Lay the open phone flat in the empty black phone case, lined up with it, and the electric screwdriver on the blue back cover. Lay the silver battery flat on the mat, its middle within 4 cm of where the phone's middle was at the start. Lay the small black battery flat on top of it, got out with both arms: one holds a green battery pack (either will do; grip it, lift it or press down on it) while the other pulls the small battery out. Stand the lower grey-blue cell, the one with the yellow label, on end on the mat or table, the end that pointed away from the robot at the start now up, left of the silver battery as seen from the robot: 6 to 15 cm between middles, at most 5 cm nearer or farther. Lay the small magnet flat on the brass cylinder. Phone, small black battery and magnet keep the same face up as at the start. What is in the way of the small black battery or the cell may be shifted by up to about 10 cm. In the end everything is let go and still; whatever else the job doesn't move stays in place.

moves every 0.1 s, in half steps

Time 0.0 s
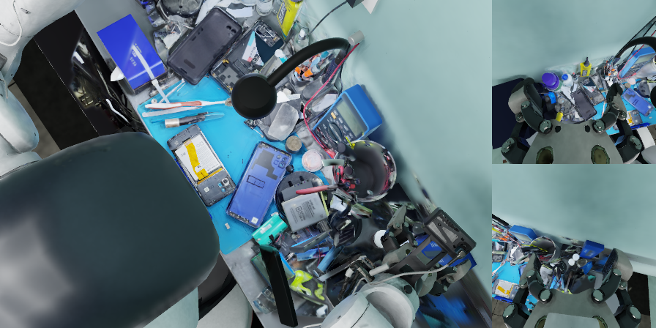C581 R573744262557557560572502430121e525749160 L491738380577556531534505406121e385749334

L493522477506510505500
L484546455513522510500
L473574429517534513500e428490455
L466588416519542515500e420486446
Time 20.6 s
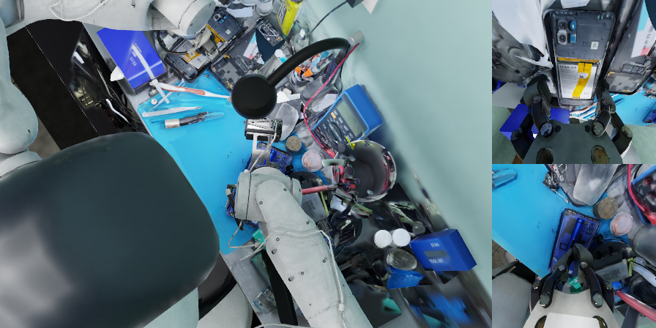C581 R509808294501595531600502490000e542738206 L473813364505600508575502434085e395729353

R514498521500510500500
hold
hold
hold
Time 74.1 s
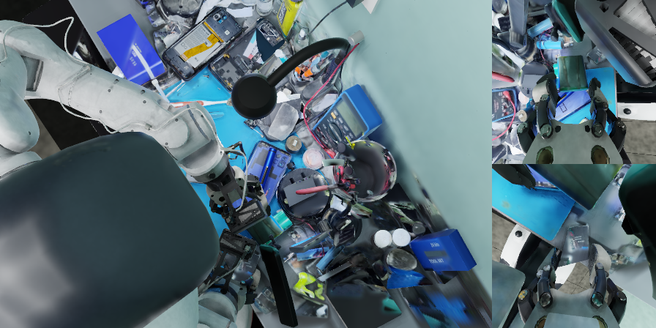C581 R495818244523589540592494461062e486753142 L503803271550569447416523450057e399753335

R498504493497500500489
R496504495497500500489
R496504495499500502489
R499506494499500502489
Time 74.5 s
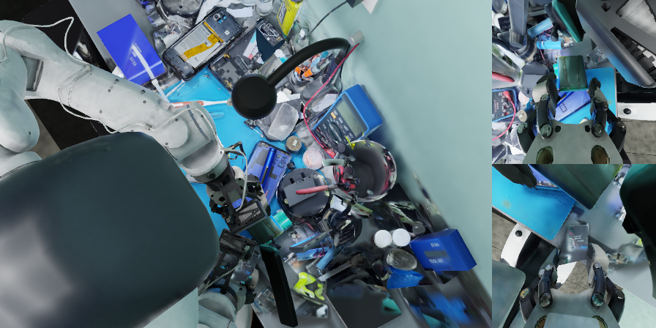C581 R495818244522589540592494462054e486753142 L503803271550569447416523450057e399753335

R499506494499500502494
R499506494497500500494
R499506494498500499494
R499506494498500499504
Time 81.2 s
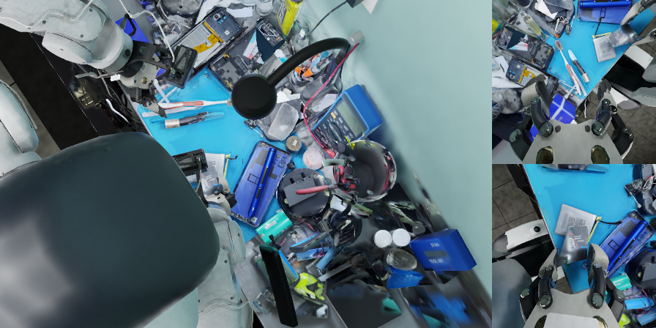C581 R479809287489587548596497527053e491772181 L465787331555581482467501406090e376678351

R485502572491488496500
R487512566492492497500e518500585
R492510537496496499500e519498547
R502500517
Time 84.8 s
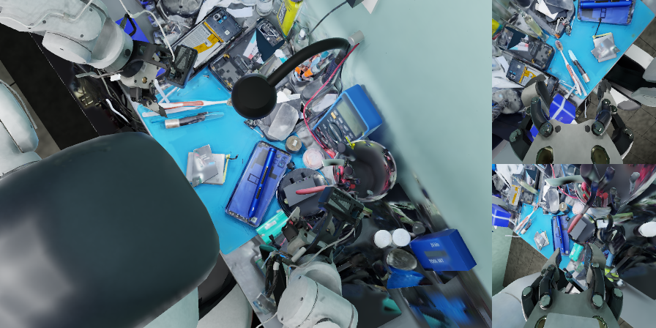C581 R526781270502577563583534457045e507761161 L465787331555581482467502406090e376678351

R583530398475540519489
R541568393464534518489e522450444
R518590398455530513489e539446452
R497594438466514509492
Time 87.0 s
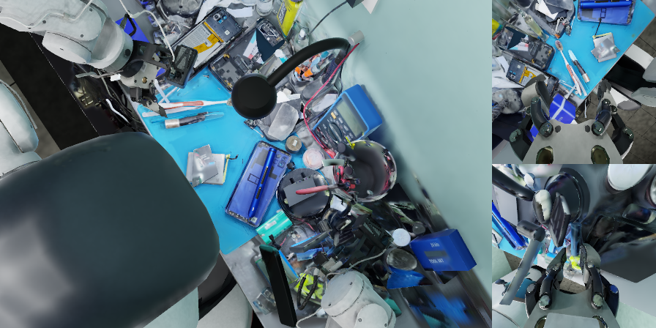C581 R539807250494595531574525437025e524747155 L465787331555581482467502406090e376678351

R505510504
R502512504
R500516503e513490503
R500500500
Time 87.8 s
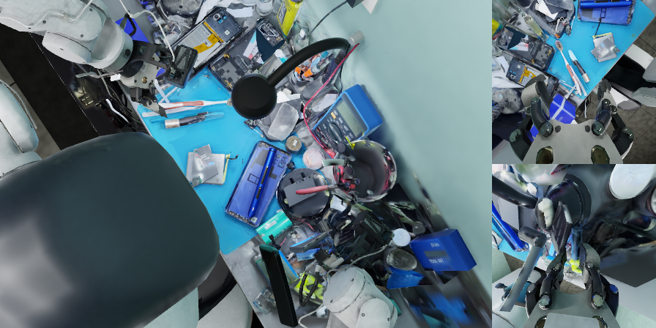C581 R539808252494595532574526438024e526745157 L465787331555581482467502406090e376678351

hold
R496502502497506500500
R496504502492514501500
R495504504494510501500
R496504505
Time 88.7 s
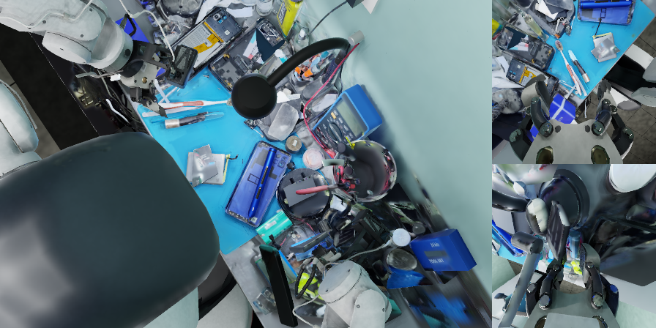C581 R538810252495596528570523432024e528745158 L465787331555581482467502406090e376678351

R499506502
R499506502
R499506502
R497504500
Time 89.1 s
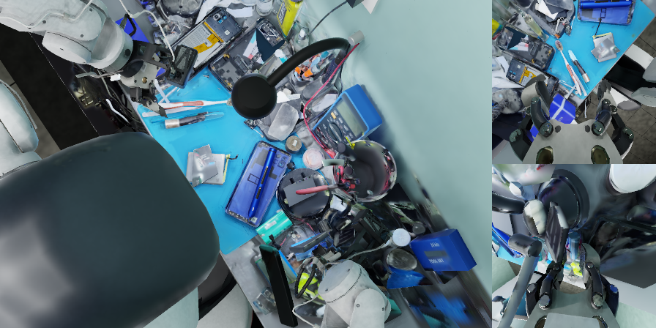C581 R539811252496596528570523432024e528745159 L465787331555581482467502406090e376678351

hold
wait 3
R498504503
R498506503
R499508502500502500496
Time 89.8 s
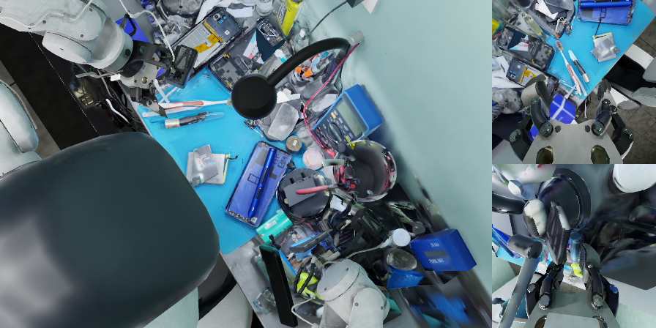C581 R538811252495596528570523432024e528745159 L465787331555581482467502406090e376678351

R500508500
R499508502
R499508502e509494504
R499504502e509492504
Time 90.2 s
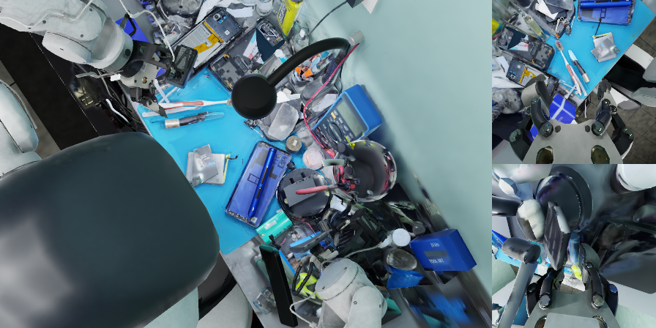C581 R538813253496596528569523432021e528746159 L465787331555581482467502406090e376678351

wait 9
R501502498
hold
R500502500500500500495
hold
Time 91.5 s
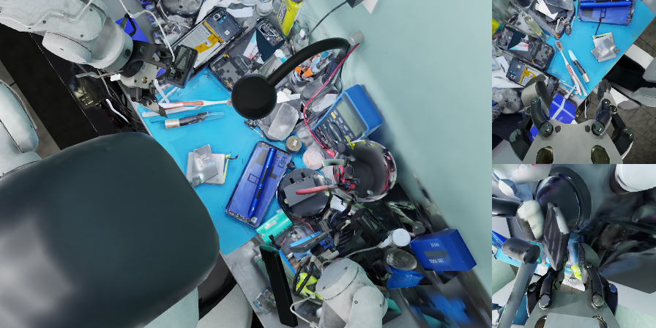C581 R538813253496596528569523432019e528745159 L465787331555581482467502406090e376678351

R500502500500500500489
R500502500500498500489
R500502500500498500494
R500502500500500500494
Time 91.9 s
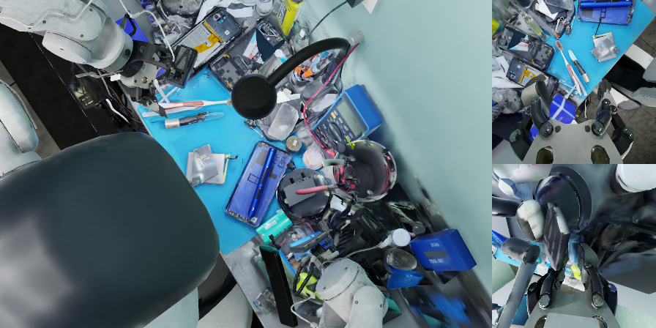C581 R538813253495596528570523432017e529745159 L465787331555581482467502406090e376678351

R500502500500500500494
R500502500500500500504
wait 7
R501494498
R501486496
R500478493
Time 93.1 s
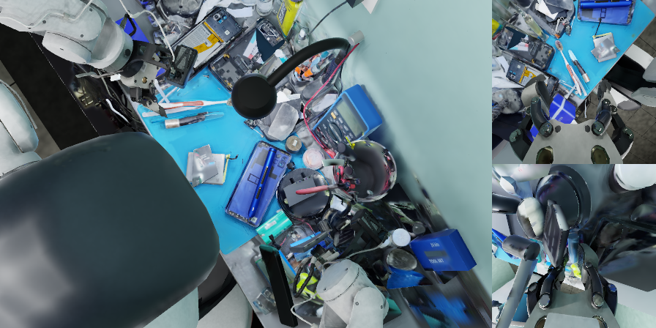C581 R538812252495596528570523432018e529744159 L465787331555581482467502406090e376678351

R502472494
R503466492
R503462490
R502476494
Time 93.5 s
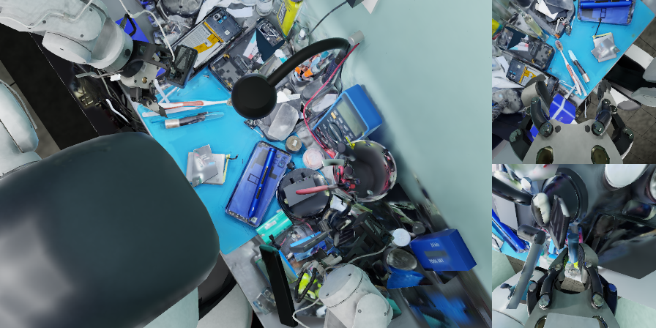C581 R538807250495596528570523432018e530742157 L465787331555581482467502406090e376678351

R501490498
hold
hold
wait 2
R505492494488504506500
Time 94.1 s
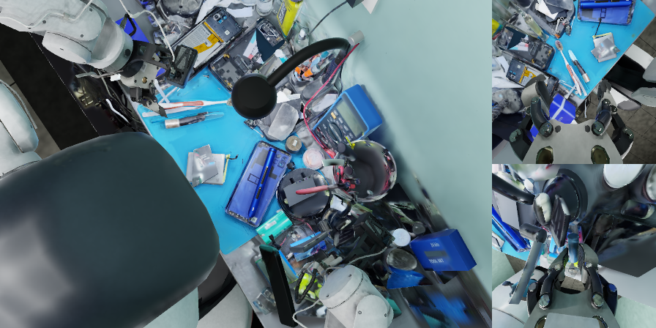C581 R538806250495596528570523432018e530741156 L465787331555581482467502406090e376678351

R509488484479508511500
R525486481480510510500
R530488470480510507500e533468515
R538498461484510505500e527460501
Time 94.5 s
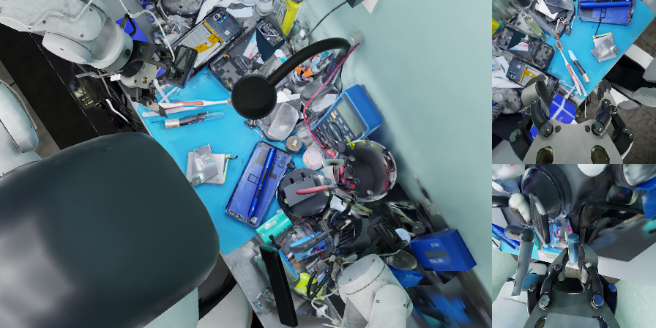C581 R542803244488599512563517424018e535738160 L465787331555581482467502406090e376678351

R544504453487510500500
R534516463493506500500
R518522473
R507524485e506484495
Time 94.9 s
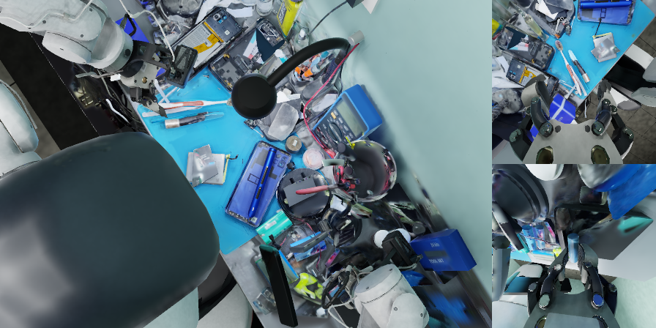C581 R547805238489599509560514422018e536735159 L465787331555581482467502406090e376678351

R503522492e508484499
R502512497498500499516
R501504498498500499516
R501502498498500499512
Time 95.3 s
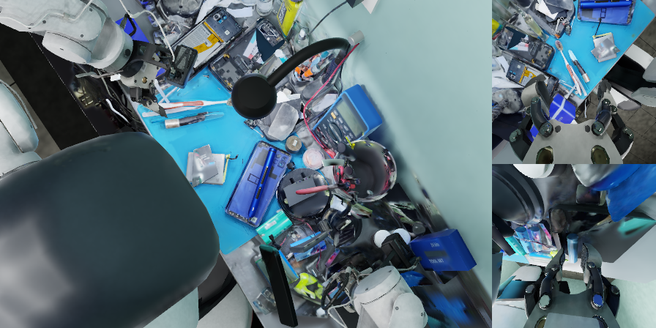C581 R548808237489599508560513421032e537733158 L465787331555581482467502406090e376678351

hold
hold
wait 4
R497482500
R496462502503502500500
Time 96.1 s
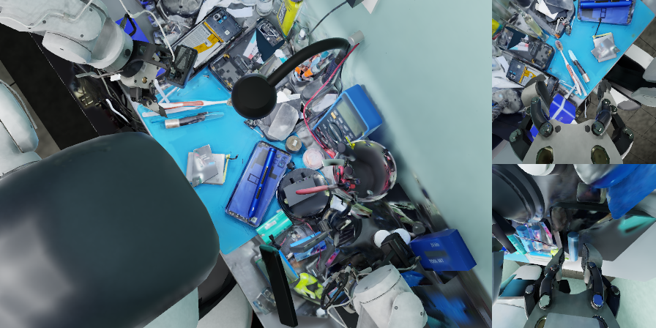C581 R547807237489599508560513421032e537732158 L465787331555581482467502406090e376678351

R482464517516506499494
R467478527528510499494
R448496528532514501487e472488454
R442504526532516501487e470490454
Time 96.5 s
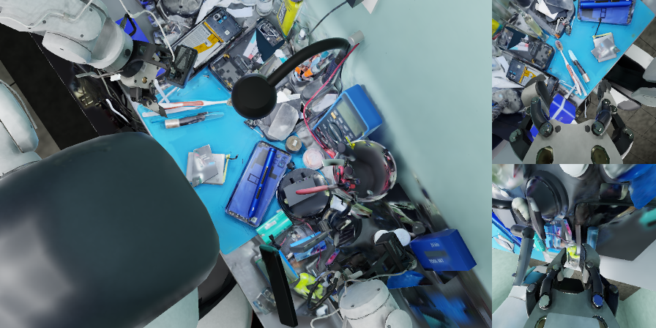C581 R541802244491595529553529420021e533730151 L465787331555581482467502406090e376678351

R443512522524512501487
R445518519519510502491
R450522520515512504493
R453524519513510503500
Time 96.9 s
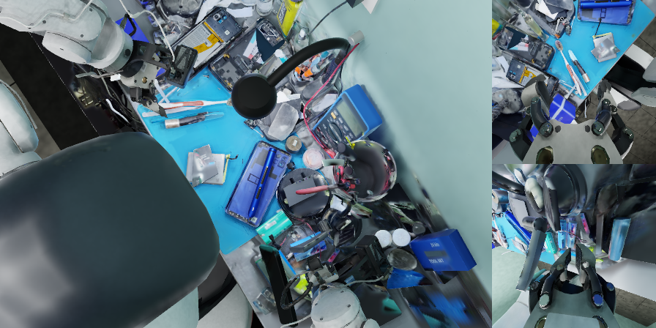C581 R533804249494591542547539421008e529731147 L465787331555581482467502406090e376678351

R465522519509506502500
R476520515505502504500
R490522513
R493524512
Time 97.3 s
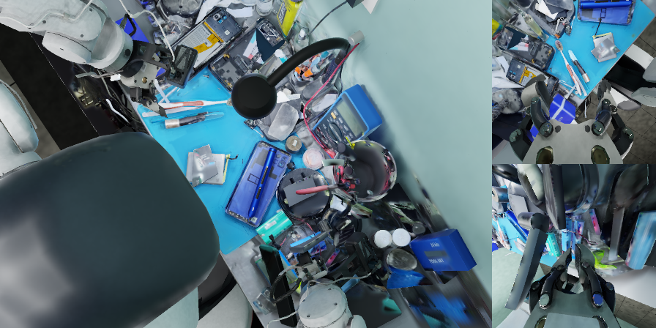C581 R528809252494589546544543422006e527735148 L465787331555581482467502406090e376678351

R497514508
R499504504
hold
hold
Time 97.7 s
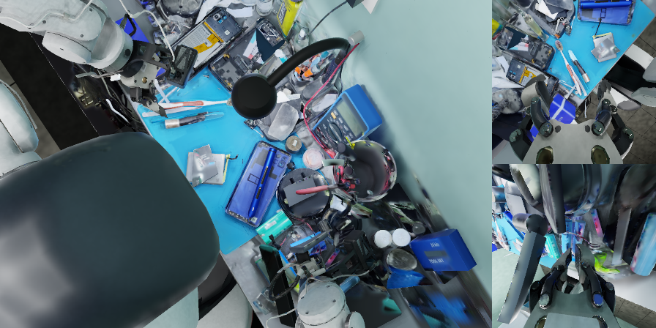C581 R527811253494589546544543421006e526737149 L465787331555581482467502406090e376678351

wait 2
R497502500
R496506502
R493508502500502500500
R492508501
R492508501499502502495
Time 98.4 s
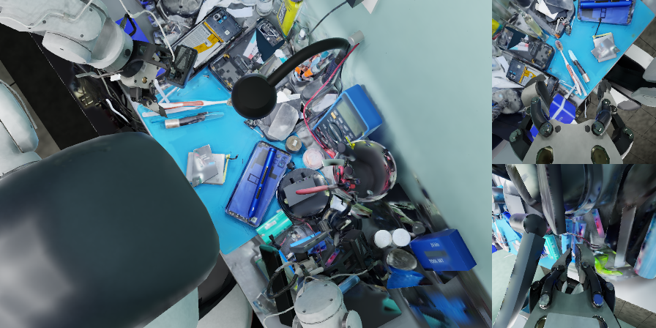C581 R527812254495589546543543421003e526738149 L465787331555581482467502406090e376678351

R493508502500502500495
R496506502
R496506499
R497506500
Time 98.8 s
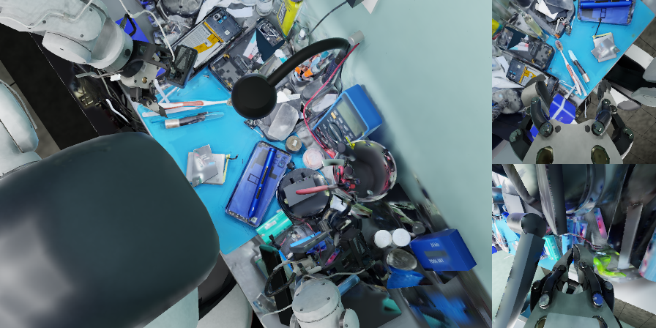C581 R526812254495589546543543421000e526739149 L465787331555581482467502406090e376678351

R497508500
R497506500499500502504
R497506500
hold
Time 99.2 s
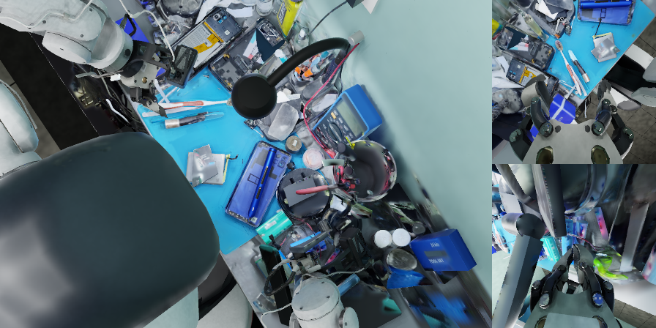C581 R526813255495589546543543421000e526740150 L465787331555581482467502406090e376678351

hold
R500500500
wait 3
R502500497
R505500494497500498500
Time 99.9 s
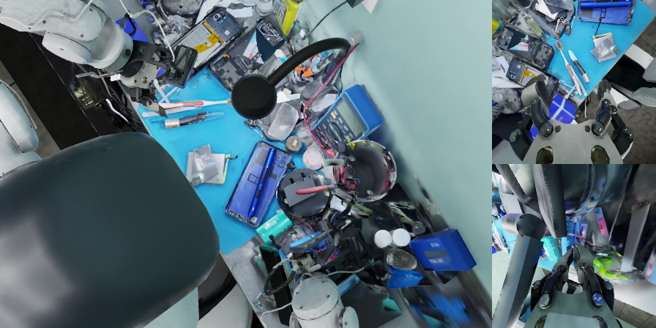C581 R526813255495589545543543421000e526740150 L465787331555581482467502406090e376678351

R507500490495498496500
R508500489495498496500
R508500489495500496500
R507500488495500496500
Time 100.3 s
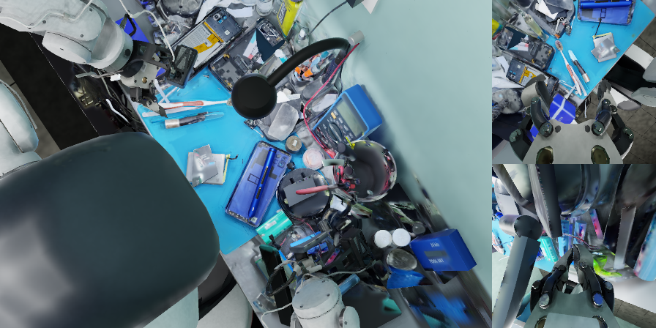C581 R527813253497590543544540420000e526739150 L465787331555581482467502406090e376678351

R507500488494498498500
R507500488494498498500
R508500489495500496500
R508500489495500496500
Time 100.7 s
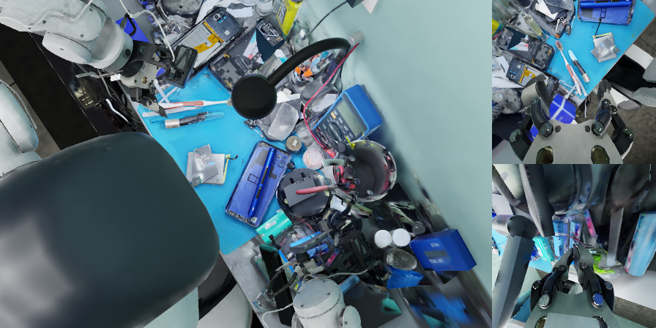C581 R528813251498592540546536419000e527738150 L465787331555581482467502406090e376678351

R505500494
R502502497
R501506498
R501508498
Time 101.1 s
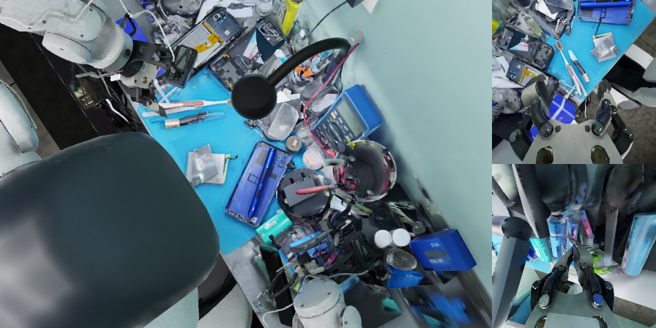C581 R529814250498592538546535418000e527738150 L465787331555581482467502406090e376678351

R500500500
R500500500
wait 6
R500490500499500502514
R500482497497502500507
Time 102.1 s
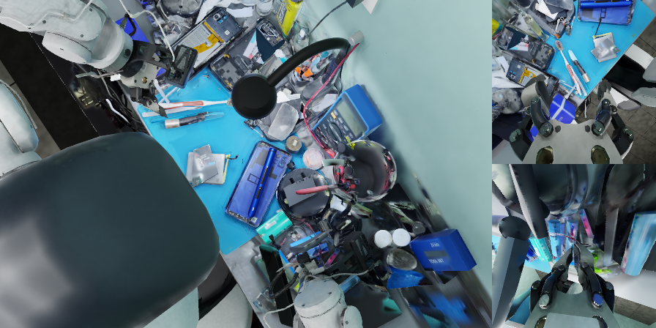C581 R529814250498592538546535418002e527738150 L465787331555581482467502406090e376678351

R500486500493506502521
R497498500488510509516
R496502505492506507512
R501500506
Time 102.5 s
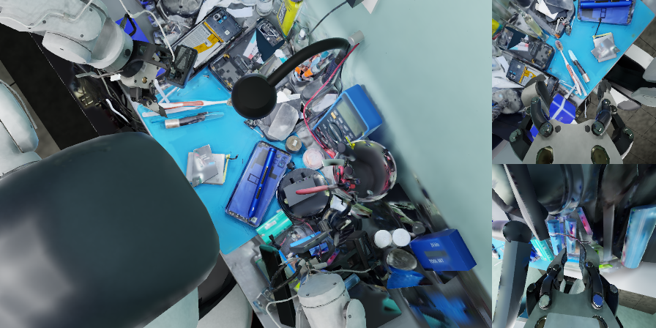C581 R529813250496594533541531414023e529739153 L465787331555581482467502406090e376678351

hold
hold
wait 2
R499504502
R499508502
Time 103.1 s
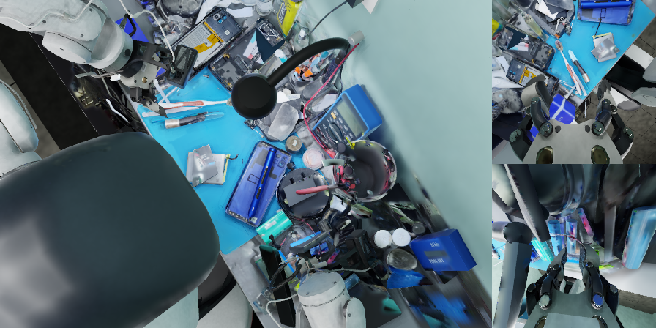C581 R529813250496595532541531414023e529739153 L465787331555581482467502406090e376678351

R500510503
R499510504
R498512503
R498512503
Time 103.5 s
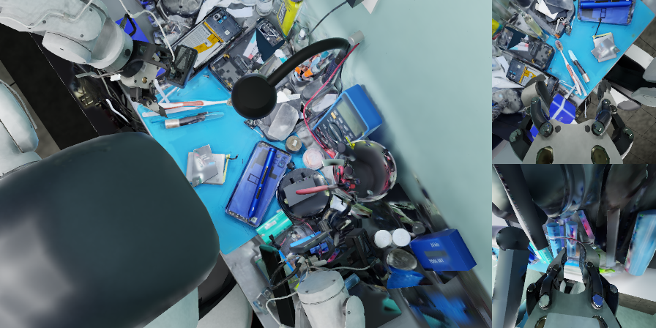C581 R529815251496594533541531414023e528740154 L465787331555581482467502406090e376678351

R499510502
R499510502
R499508502
R498508503
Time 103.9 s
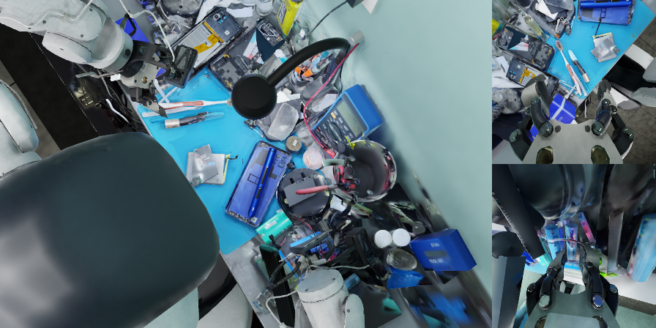C581 R529816252496595532541531414023e528741155 L465787331555581482467502406090e376678351

R498508503
R498508503
R500500500
R500500500
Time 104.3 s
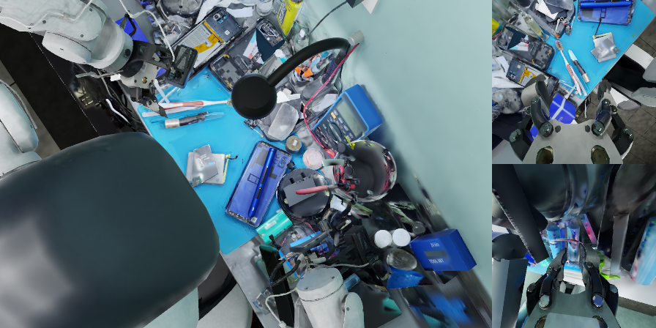C581 R529816252496594533541532414023e528742155 L465787331555581482467502406090e376678351

hold
hold
hold
R498500499500500500494
R497500498500500500494
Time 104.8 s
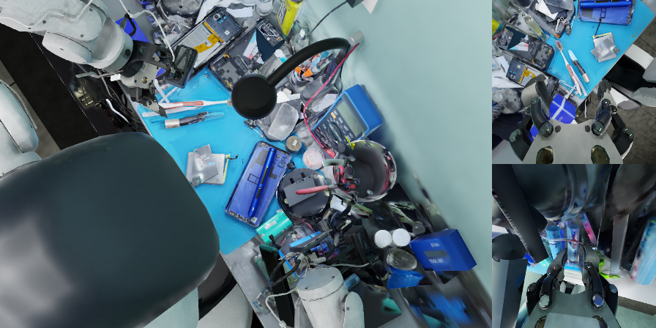C581 R529816252496594533541531414020e528742155 L465787331555581482467502406090e376678351

R498500499500500500485
R498500499500500500488
R498500499500500500490
R498500499500500500492
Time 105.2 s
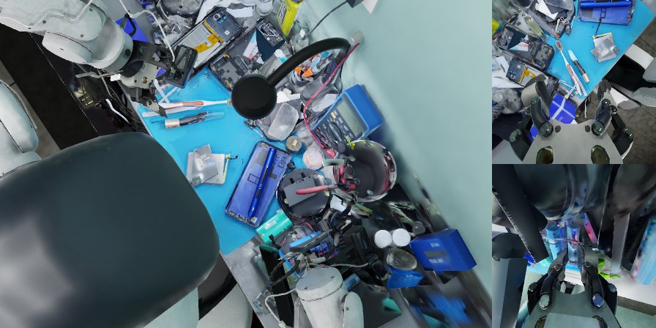C581 R529816252496594533541531414017e528742155 L465787331555581482467502406090e376678351

R498500499500500500492
hold
hold
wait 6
R501492496499500504490
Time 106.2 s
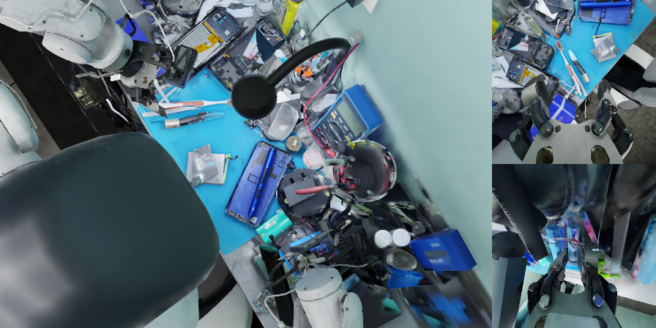C581 R528816252495594532540531414017e528742155 L465787331555581482467502406090e376678351

R502484491497500508490
R504474488496500509490
R504466488496500509490
R509466484496488505490
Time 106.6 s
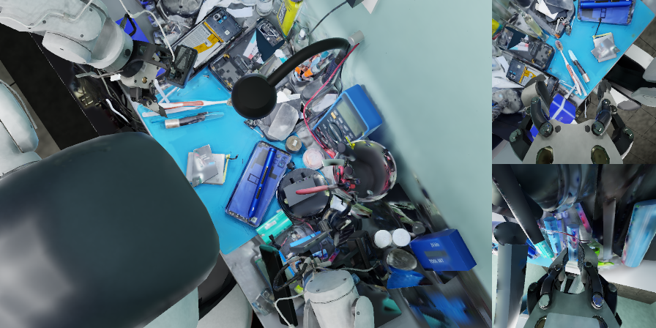C581 R528812249488595529540531414017e530738154 L465787331555581482467502406090e376678351

R513466483497476500490
R521466476495460494490
R525464474496450489490
R527464475496446489490
